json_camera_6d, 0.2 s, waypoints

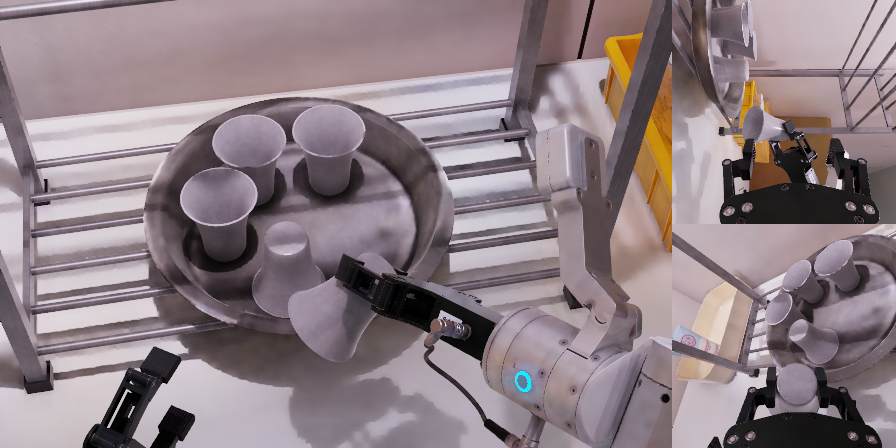R 29 38 744, -59 -28 75, 73 20 65, 35. L -110 114 674, 42 -71 57, -1 -62 -78, 68. Camera 782, 0 -63 -78
{"right": {"position": [0.029, 0.038, 0.744], "rotation": [0.336, -0.938, -0.086, 0.730, 0.202, 0.653], "gripper": 0.035}, "left": {"position": [-0.110, 0.114, 0.674], "rotation": [-0.910, -0.320, 0.264, -0.007, -0.624, -0.781], "gripper": 0.068}}

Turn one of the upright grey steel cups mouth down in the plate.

{"right": {"position": [0.027, 0.029, 0.746], "rotation": [0.208, -0.964, -0.167, 0.813, 0.075, 0.577], "gripper": 0.000}, "left": {"position": [-0.112, 0.116, 0.676], "rotation": [-0.914, -0.316, 0.253, 0.001, -0.626, -0.780], "gripper": 0.069}}
